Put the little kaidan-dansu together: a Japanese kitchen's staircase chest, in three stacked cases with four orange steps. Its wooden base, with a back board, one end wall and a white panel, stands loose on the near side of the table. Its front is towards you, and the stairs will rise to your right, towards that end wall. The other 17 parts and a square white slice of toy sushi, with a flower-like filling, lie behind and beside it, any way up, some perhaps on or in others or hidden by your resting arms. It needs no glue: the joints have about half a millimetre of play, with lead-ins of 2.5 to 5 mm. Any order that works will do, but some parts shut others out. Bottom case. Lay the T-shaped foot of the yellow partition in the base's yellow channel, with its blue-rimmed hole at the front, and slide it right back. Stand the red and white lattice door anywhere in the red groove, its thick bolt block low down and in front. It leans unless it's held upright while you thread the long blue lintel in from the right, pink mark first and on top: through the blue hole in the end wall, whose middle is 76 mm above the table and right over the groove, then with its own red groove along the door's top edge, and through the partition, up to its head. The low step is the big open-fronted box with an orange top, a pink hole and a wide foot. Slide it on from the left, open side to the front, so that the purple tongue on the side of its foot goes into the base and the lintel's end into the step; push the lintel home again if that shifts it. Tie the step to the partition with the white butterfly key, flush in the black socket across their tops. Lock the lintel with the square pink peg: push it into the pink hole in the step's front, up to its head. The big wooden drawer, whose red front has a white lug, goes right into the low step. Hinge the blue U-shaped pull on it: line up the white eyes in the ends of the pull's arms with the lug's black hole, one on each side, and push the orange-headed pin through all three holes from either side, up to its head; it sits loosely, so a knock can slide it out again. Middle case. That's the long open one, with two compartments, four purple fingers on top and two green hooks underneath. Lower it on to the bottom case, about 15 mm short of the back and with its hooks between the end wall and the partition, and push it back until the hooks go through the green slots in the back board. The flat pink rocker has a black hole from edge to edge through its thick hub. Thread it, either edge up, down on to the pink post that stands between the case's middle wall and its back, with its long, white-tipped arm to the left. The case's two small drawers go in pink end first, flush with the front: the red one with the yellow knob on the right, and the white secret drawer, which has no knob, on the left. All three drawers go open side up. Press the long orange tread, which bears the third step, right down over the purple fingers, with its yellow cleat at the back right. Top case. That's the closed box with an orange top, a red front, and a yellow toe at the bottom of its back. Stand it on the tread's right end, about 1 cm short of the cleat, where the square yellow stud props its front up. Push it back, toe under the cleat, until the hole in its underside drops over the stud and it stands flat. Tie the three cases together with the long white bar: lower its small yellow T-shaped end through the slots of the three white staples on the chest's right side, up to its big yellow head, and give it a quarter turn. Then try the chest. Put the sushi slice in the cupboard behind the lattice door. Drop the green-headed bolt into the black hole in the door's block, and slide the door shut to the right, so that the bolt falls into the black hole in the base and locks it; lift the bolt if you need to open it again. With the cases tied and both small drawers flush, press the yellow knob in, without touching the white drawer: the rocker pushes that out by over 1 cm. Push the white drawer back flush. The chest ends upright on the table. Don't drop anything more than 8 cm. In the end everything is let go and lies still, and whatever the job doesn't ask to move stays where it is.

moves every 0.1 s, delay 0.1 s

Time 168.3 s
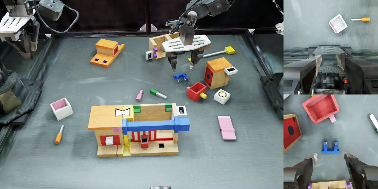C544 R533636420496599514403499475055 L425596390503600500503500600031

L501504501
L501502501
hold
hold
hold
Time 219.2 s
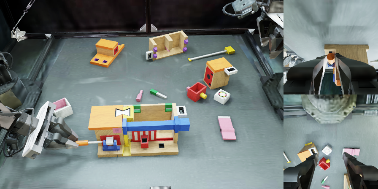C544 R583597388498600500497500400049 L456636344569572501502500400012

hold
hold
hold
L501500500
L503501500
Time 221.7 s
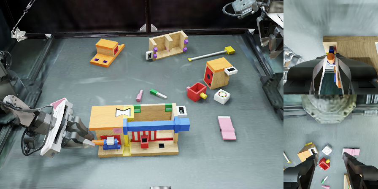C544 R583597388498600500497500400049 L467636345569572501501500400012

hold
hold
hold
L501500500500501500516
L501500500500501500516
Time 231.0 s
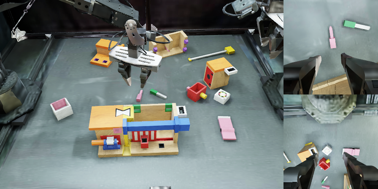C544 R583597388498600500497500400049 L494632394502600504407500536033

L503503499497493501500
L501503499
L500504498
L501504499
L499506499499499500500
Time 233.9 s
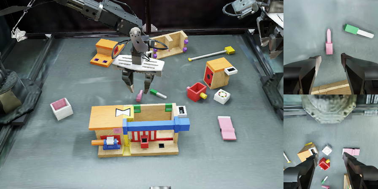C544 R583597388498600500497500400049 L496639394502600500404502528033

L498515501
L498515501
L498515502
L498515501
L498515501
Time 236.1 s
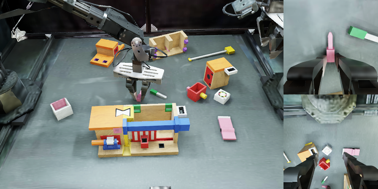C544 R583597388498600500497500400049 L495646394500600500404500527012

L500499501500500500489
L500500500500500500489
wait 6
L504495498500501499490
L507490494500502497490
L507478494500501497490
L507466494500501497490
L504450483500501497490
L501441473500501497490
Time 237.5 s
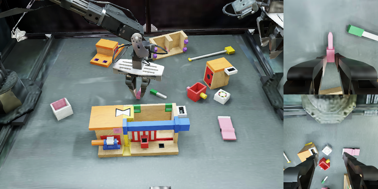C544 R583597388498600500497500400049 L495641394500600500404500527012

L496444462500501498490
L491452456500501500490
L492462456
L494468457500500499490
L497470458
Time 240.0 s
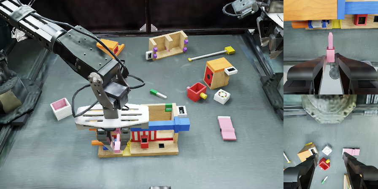C544 R583597388498600500497500400049 L483625332501600501400501500012

L497505501
L497504504
L498502506
L500500507
L501497506
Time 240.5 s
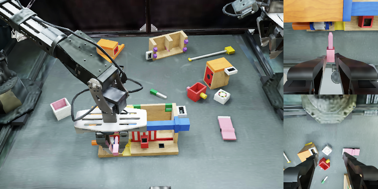C544 R583597388498600500497500400049 L482629333500600501400500499012

L501495503
L501494501
L501494499
L501495499
L501495499
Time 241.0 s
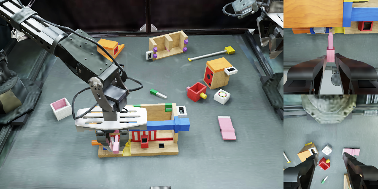C544 R583597388498600500497500400049 L482629334500600501400500500012

L501496499
L501498500
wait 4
L500500502500499501490
L500500503
L500500505
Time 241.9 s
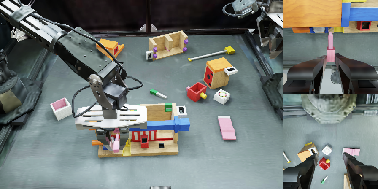C544 R583597388498600500497500400049 L482628334500600500400500499012

L500500506
L499500507
L498501508
L499501509
L499501509
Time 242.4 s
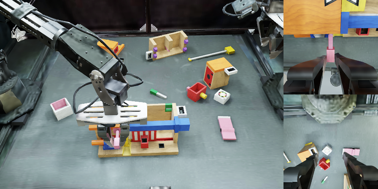C544 R583597388498600500497500400049 L483627337500600500400500499012

L499501508
L499501508
L499501510
L500501510
L500500511
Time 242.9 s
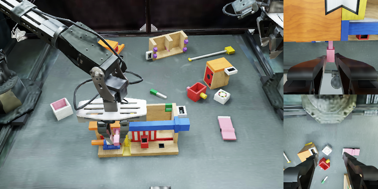C544 R583597388498600500497500400049 L482628340500600500400500500012

L500500510
L500500509
L500500509
L500500509
L500499508
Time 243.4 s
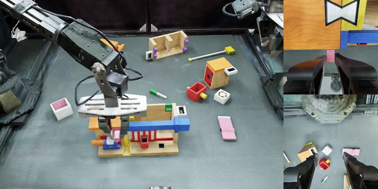C544 R583597388498600500497500400049 L482628343500600500400500499012

L500500508
L500500506
L500500505
L500501505
L500500504
L500500505
L500500505
L500500500
L500500500500500500490
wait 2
L500500500500500500516
L500500500500500500516
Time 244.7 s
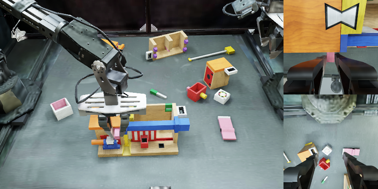C544 R583597388498600500497500400049 L482628344500600500400500500013

L500500500500500500513
L499501498
L499501497
L498501497
L499501497
L499501497
L499501497
L499501497
L499501498
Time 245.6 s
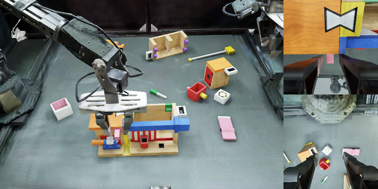C544 R583597388498600500497500400049 L482627345500600500400500499026

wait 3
L502499499
L504497498499500499500
L504485498
L503475499
L502469508497495498500
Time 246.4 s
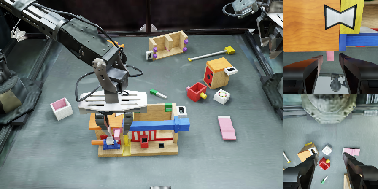C544 R583597388498600500497500400049 L482626344500600500400500499026

L501467516495491497500
L506476529492487495500
L509487541490484494500
L509495535492486495500
L508499535492487495505
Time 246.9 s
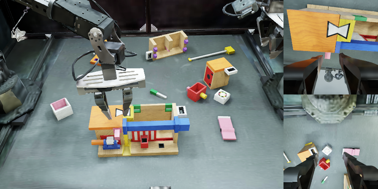C544 R583597388498600500497500400049 L483617350504600492401503489026

L508503536490487494505
L507503532492488495500
L508504537492486495500
L508506537491486495500
L506505532492488495500
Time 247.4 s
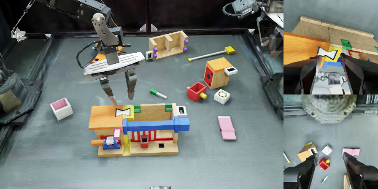C544 R583597388498600500497500400049 L486618364514597482405508471031

L507507536491486495500
L508507537490485495500
L507507532492487496500
L507508535492486496500
L507509536491486495500
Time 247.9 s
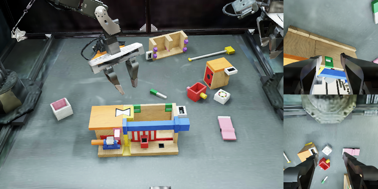C544 R583597388498600500497500400049 L489621379526592472413510452031

L506509532492487496500
L507511536491486496500
L508515536490485496500
L506514532491487497500
L508515534491486497500
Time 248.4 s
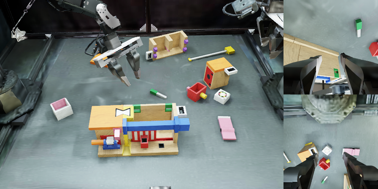C544 R583597388498600500497500400049 L493624392538586466423509437031

L509517533490486497500
L507516530491487498500
L508517526491487498500
L509518518492488498500
L510519515493489498500
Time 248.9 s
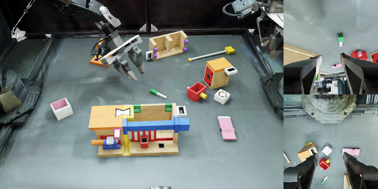C544 R583597388498600500497500400049 L497630403549579463435505424031

L508516513494490498500
L505512511495492499500
L503511506497495500500
L502511504498496501500
L503510502498497501500
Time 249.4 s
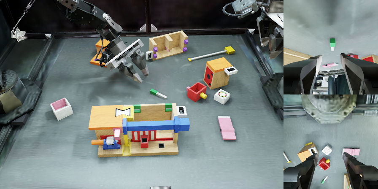C544 R583597388498600500497500400049 L500634406555575463442502419031

L503510500
L504509500
L505508500
L505504500
L503502499
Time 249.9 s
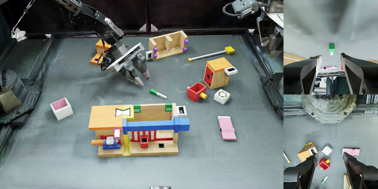C544 R583597388498600500497500400049 L501638406554575463443500418031

L503501500
L502500501
hold
L502500501
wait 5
L502502499
L504504498
L504505498
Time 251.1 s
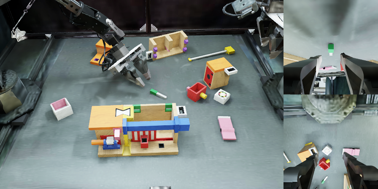C544 R583597388498600500497500400049 L502639406555575463444500417031

L504505497
L504506496
L504505497
L504505497
L504505497
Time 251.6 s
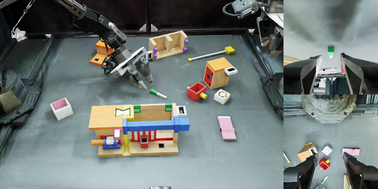C544 R583597388498600500497500400049 L504641405555575463444500417031

L504505497
L504505498
L504506497
L503504498
L504505497
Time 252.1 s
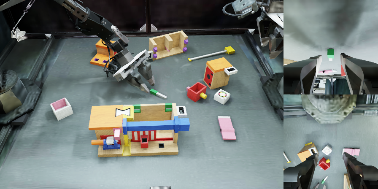C544 R583597388498600500497500400049 L506643403555575463444500417031

L504505497
L504505497
L503504498
L502505499
L501505499
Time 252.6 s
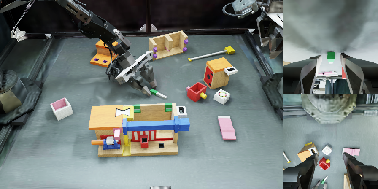C544 R583597388498600500497500400049 L507645402555575463444500417031

L500506499
L499505500
L500500500500500500500
hold
hold
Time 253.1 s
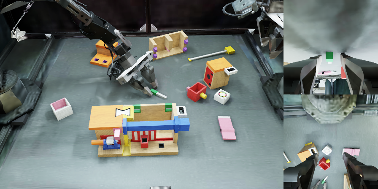C544 R583597388498600500497500400049 L508646402556574463444501417031

hold
L499500500500500500469
L500500500500500500469
L500500500500500500482
L500500500500500500489
L500500500500500500490
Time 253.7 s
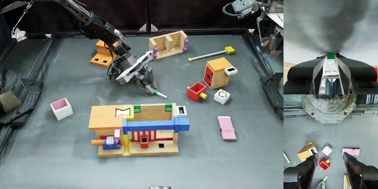C544 R583597388498600500497500400049 L508646402556575463444501417011

L500500500500500500490
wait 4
L500498500
L501495500
L501483499501501500490
L500471497502501500490
L499462491508504503490
L499458484514508505490
L498462478518511507490
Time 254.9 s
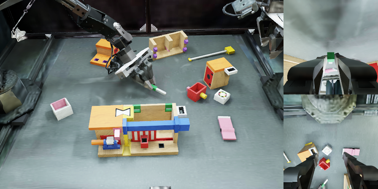C544 R583597388498600500497500400049 L507639401551579466443502418011

L496468475520513508490
L496468476520512508490
L497466476521512508490
L497465476521512508490
L496466475520512508490
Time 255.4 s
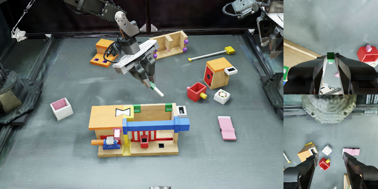C544 R583597388498600500497500400049 L505626389533593482429512431011

L496467474520511508490
L496466473519511508490
L496467472519511508490
L495472472519511508490
L495475471520510509490
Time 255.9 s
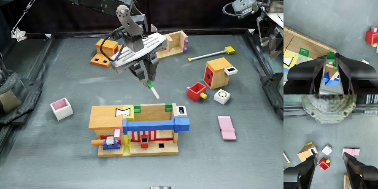C544 R583597388498600500497500400049 L503613377519598504416518449011

L496477469520510509490
L496478468519510509490
L495480468519509509490
L494483467519509509490
L494486466519509509490
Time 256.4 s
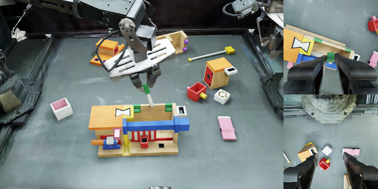C544 R583597388498600500497500400049 L501605362507595530407516468011

L494494466519510509490
L495501466519510509490
L496515476519510509490
L498523486519509508490
L500517495513506505490
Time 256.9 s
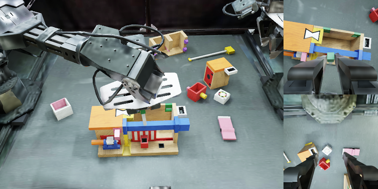C544 R583597388498600500497500400049 L499608347499584554401508487011

L501514501511505504490
L503513506510505503490
L502514506510505503490
L501512505509504503490
L500507504506503502490
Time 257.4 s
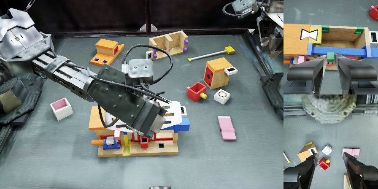C544 R583597388498600500497500400049 L499616347498575566400502496011

L500505503504502502490
L501505503
L501506503
L500505503
L500505503502500499490
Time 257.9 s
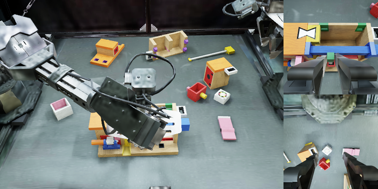C544 R583597388498600500497500400049 L499620347498572569400499498011

L500505503
L500503503
L500500502
L499498502
L499498502
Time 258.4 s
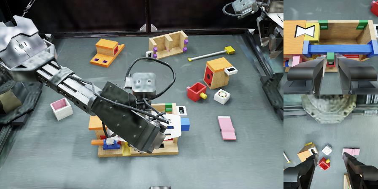C544 R583597388498600500497500400049 L499622347498572570400499499011

L500497502
L500496503
L500497502
L500497502
L500496501
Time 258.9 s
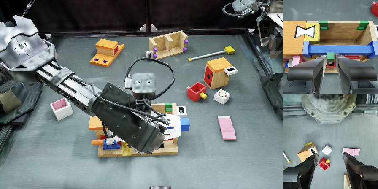C544 R583597388498600500497500400049 L499623347498571570400499498011

L500497501
L500497500
L500497500
L501497500
L500497499
L500497499
L500498500
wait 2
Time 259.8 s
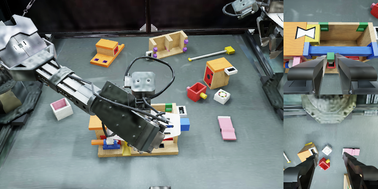C544 R583597388498600500497500400049 L499622348499571570400500498011

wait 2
L501502500500501501490
L500504500
L500506500
L500508499
L500509499
L499510499
L499511499
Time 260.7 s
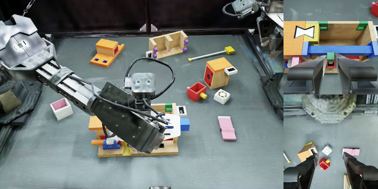C544 R583597388498600500497500400049 L499623348499571570400500499011

L499514500
L499512500
L499513500
L499514500
L499514500
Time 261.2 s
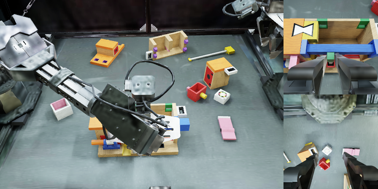C544 R583597388498600500497500400049 L499625348500572570400501499011

L499516500
L498517500
L498517500
L498517501
L499518501
